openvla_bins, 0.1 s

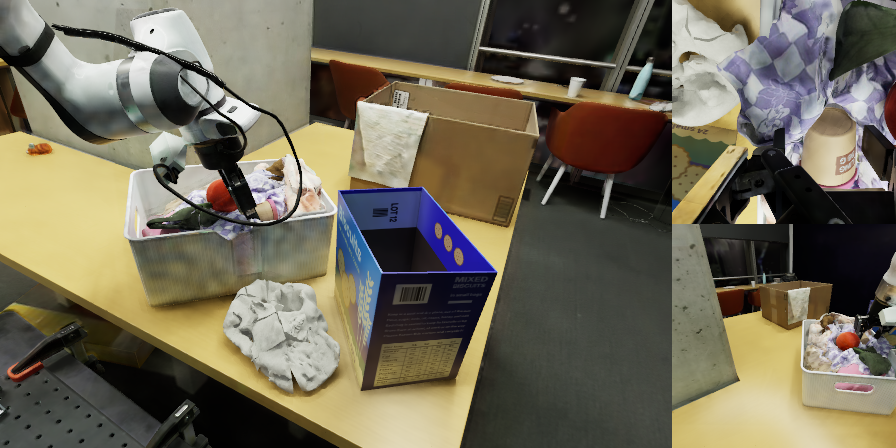R -166 -25 753, 22 75 62, -44 -49 75, 60. Camera 542, 7 -85 -51

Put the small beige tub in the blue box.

128 128 128 128 128 128 58
